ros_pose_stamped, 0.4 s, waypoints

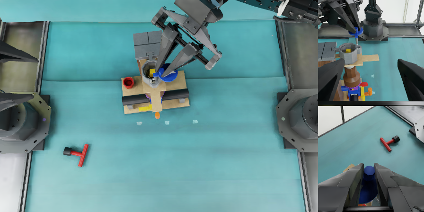R 47 -1 319, -64 62 -44, 67 74 6, 11. L 0 231 403, 0 -99 -13, -100 1 0, 61. Camera -158 -3 784, 26 2 -96, 0 -100 -2
right_pose: {position: {x: 0.0471, y: -0.0009, z: 0.3191}, orientation: {x: -0.293, y: -0.797, z: -0.215, w: 0.482}}
right_gripper: {position: 0.0105}
left_pose: {position: {x: 0.0002, y: 0.2308, z: 0.4035}, orientation: {x: 0.529, y: -0.533, z: 0.466, w: 0.467}}
left_gripper: {position: 0.0611}

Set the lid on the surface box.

right_pose: {position: {x: 0.0451, y: 0.0011, z: 0.3191}, orientation: {x: -0.288, y: -0.793, z: -0.222, w: 0.489}}
right_gripper: {position: 0.0000}
left_pose: {position: {x: 0.0004, y: 0.2311, z: 0.4030}, orientation: {x: 0.530, y: -0.534, z: 0.465, w: 0.467}}
left_gripper: {position: 0.0621}
